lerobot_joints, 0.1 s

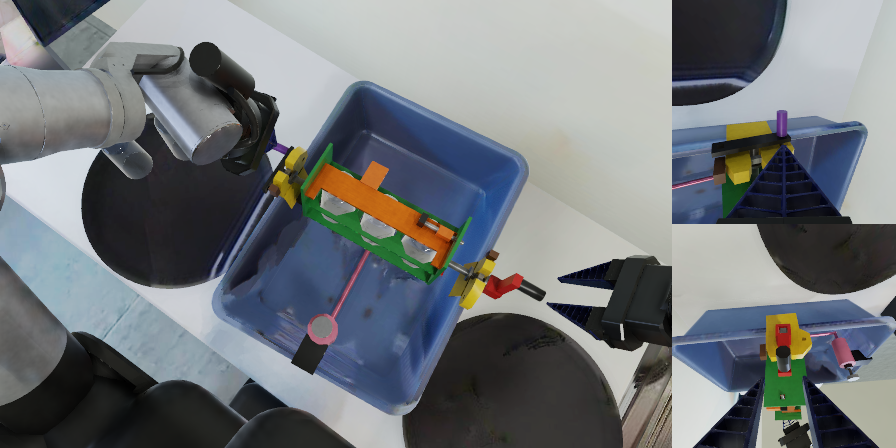R joints -87 -63 52 -59 -120 98 21, 441 -182 269, -10 49 -86, -99 -7 7, 39. L joints 14 158 1 -116 143 24 -27, 413 305 212, 34 3 -94, 92 17 34, 0. Camera 190 22 935, 23 16 -96, 57 -82 0
{"right_j1.pos": -87.2, "right_j2.pos": -63.0, "right_j3.pos": 52.5, "right_j4.pos": -58.9, "right_j5.pos": -119.6, "right_j6.pos": 97.5, "right_j7.pos": 20.7, "right_grip.pos": 38, "left_j1.pos": 14.2, "left_j2.pos": 157.6, "left_j3.pos": 1.2, "left_j4.pos": -116.5, "left_j5.pos": 142.7, "left_j6.pos": 23.8, "left_j7.pos": -26.5, "left_grip.pos": 0}

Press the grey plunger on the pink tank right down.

{"right_j1.pos": -87.2, "right_j2.pos": -63.0, "right_j3.pos": 52.5, "right_j4.pos": -58.9, "right_j5.pos": -119.6, "right_j6.pos": 97.5, "right_j7.pos": 20.7, "right_grip.pos": 38, "left_j1.pos": 13.8, "left_j2.pos": 157.4, "left_j3.pos": 0.7, "left_j4.pos": -116.9, "left_j5.pos": 142.6, "left_j6.pos": 23.6, "left_j7.pos": -26.4, "left_grip.pos": 0}
